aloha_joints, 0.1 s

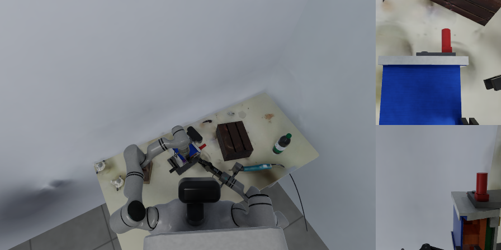R joints -5 108 -118 -64 -25 -56 128, 339 -67 149, 62 78 3, 3 2 -100, 23. L joints -78 -100 112 75 114 100 167, 347 14 170, 8 -11 -99, -81 -58 0, 7. Camera -146 48 1287, 54 -4 -84, -4 -100 2
[-1.359, -1.752, 1.958, 1.317, 1.994, 1.742, 2.907, 0.11, -0.084, 1.879, -2.060, -1.124, -0.443, -0.982, 2.236, 0.35]

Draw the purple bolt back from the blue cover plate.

[-1.340, -1.741, 1.958, 1.355, 1.990, 1.755, 2.892, 0.11, -0.084, 1.879, -2.060, -1.124, -0.443, -0.982, 2.236, 0.33]
